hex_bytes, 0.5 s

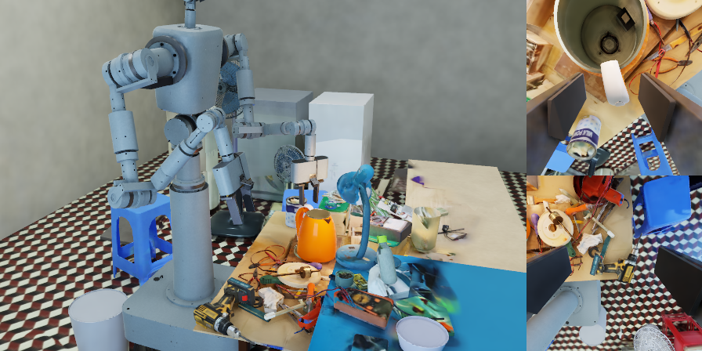R -59 624 1373, 24 97 -7, -36 3 -93, 88. L 181 771 1821, 0 100 0, -90 0 -44, 55. Camera 1017, 0 34 94, 100 0 0

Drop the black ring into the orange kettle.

80080080080080080000C73A7F281980B7D6541628
